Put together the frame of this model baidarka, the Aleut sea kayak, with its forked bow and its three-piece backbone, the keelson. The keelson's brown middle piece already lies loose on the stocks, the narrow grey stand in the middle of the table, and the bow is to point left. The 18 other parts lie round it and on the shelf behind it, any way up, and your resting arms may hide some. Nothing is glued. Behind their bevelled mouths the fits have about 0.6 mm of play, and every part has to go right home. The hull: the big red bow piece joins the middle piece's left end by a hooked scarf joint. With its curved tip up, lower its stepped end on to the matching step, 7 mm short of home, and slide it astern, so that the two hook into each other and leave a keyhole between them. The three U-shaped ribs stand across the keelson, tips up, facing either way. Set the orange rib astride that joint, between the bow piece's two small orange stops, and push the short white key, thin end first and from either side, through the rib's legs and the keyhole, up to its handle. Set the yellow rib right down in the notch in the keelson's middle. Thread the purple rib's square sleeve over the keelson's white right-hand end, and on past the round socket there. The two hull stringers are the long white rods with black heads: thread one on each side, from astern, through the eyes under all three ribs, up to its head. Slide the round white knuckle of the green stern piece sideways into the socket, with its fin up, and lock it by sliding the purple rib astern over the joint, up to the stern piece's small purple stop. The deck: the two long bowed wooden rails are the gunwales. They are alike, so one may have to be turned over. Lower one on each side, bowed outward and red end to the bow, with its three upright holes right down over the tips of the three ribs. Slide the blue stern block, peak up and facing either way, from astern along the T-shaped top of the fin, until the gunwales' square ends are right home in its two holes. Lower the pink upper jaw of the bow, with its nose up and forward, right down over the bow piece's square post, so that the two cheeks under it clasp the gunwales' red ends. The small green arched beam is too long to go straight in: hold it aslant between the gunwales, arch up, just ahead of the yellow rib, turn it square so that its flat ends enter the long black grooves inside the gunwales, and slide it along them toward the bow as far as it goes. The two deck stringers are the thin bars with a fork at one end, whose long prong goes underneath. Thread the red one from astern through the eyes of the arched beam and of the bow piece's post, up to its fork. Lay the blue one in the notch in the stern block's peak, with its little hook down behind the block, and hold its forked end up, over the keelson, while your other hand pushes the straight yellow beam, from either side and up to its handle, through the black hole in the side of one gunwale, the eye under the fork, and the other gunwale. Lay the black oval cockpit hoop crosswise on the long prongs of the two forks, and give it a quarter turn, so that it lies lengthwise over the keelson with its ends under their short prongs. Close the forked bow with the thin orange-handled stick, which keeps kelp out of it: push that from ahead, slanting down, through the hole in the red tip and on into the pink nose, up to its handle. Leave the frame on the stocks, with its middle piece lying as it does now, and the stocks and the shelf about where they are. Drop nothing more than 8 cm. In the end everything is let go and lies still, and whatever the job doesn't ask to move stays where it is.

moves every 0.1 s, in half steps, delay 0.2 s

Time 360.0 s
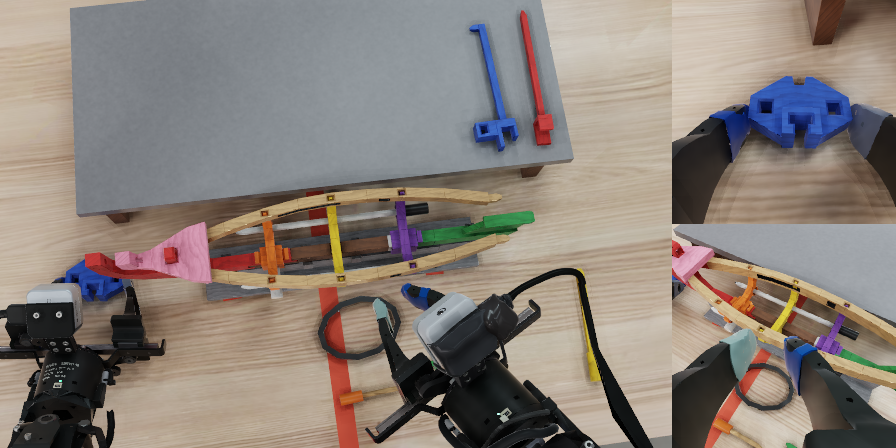C575 R512666279445543572579500561022e585624216 L437704291498546589600499503062e440633218

hold
hold
R492494501486496502507 L501482476
R482488500471494504507 L500466452
R485480506483494504500 L502474454
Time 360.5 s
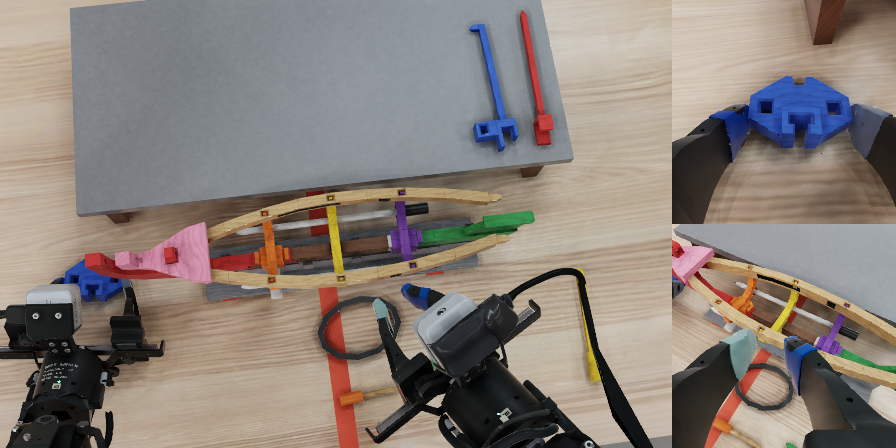C575 R511667278444545570579502561023e585624216 L437704290499546589600499502062e440632217

R487478508485494504500 L514474455507506493490
R486486502473492503500 L527464451516514486490
R487480508481494504500 L519474450511514489490
R487478510481494504500 L526474455514514488490
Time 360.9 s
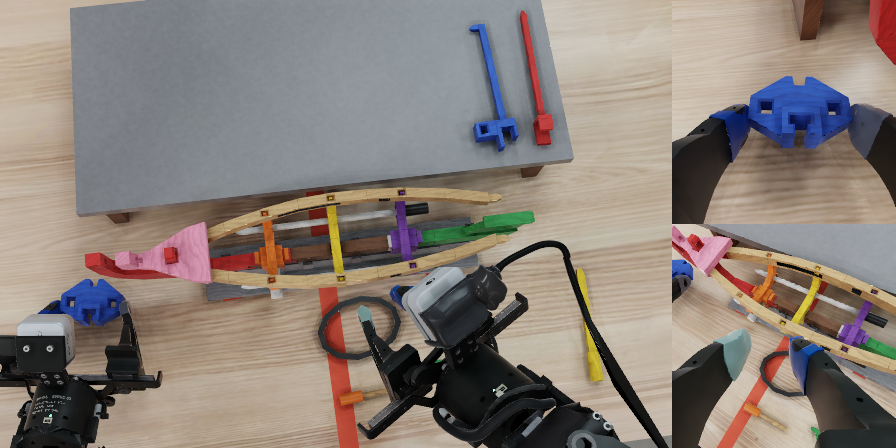C575 R508665277440555558576516563028e585625219 L439698282503543590600497498062e434628210

R482482502473492505500 L544464457520518484490
R485478508481494504500 L537476461514516488490
R485478508481494504500 L538472469512516487490
R481482504473494505500 L548458476518518484490
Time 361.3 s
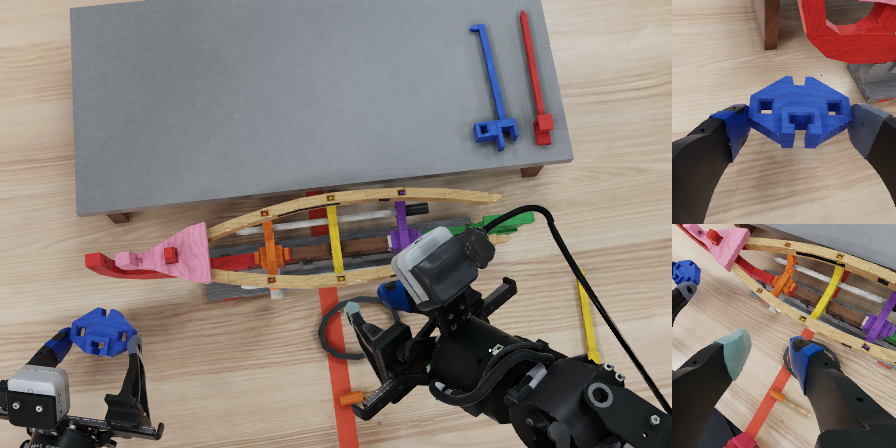C575 R506662277437563545573529562028e584626224 L445692274516532593599489487062e431625205

R485482510481496504500 L541466479516516486490
R487484510481496504500 L543466483514516486490
R485486506473494503500 L548456486518518484490
R489486511479496503500 L542464487516514486490
